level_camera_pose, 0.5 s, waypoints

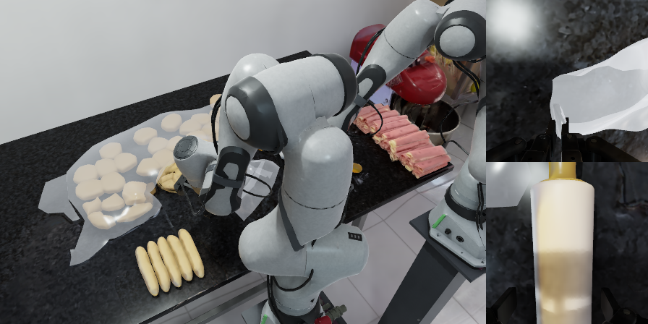R 238 1026 1023, 0 100 -1, 33 1 94, 88. L -52 997 770, 24 95 21, 53 -31 79, 9. Camera 1057, 0 72 70, 100 0 0
R560756506500600499533501594088 L487749443524595521553469579009

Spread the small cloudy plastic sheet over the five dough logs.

R560754506500600500534500594088 L487749443524595521553469579000
